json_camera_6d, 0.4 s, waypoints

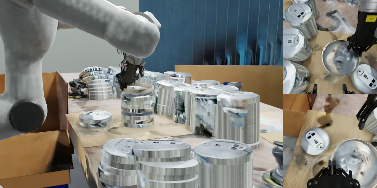R -70 -27 1255, -31 71 63, 84 -10 53, 4. L -31 -86 1390, 24 94 -25, -87 9 -48, 69. Camera 385, 0 -98 -20
{"right": {"position": [-0.070, -0.027, 1.255], "rotation": [-0.439, -0.696, 0.568, 0.844, -0.103, 0.526], "gripper": 0.004}, "left": {"position": [-0.031, -0.086, 1.390], "rotation": [0.427, -0.337, -0.839, -0.872, 0.094, -0.481], "gripper": 0.069}}

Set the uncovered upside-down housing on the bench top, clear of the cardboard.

{"right": {"position": [-0.069, -0.051, 1.251], "rotation": [-0.441, -0.698, 0.564, 0.843, -0.107, 0.527], "gripper": 0.000}, "left": {"position": [-0.031, -0.086, 1.390], "rotation": [0.427, -0.337, -0.839, -0.872, 0.094, -0.481], "gripper": 0.069}}
